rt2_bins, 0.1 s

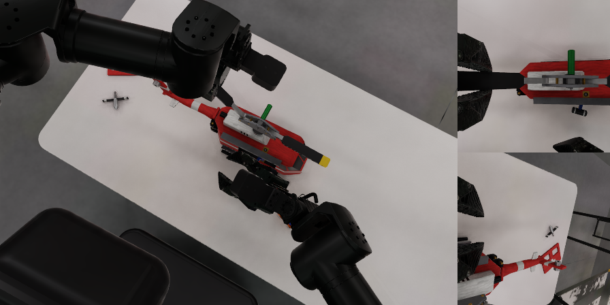R 368 -2 199, 16 75 -64, 97 1 25, 35. L 495 97 277, -1 5 -100, -100 -2 1, 24. Camera 168 -121 1179, 23 13 -97, 49 -87 0

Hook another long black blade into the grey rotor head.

0 128 128 128 128 128 128 161 128 126 127 128 128 128 255
